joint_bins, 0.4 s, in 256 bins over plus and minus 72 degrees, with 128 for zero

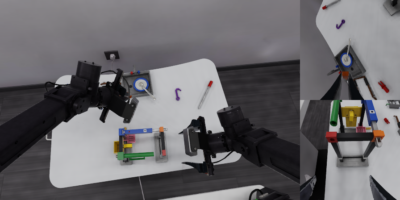R joints 14 82 25 -9 -46 -63, 206 -126 112, 6 76 -64, 100 -8 1, 88. L joints -26 109 73 -18 23 100, 393 35 153, 26 -58 -77, -64 49 -59, 9. Camera 135 -7 743, 37 -5 -93, -13 -99 0

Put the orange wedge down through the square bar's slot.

128 128 128 128 128 128 255 119 116 121 128 150 72 0
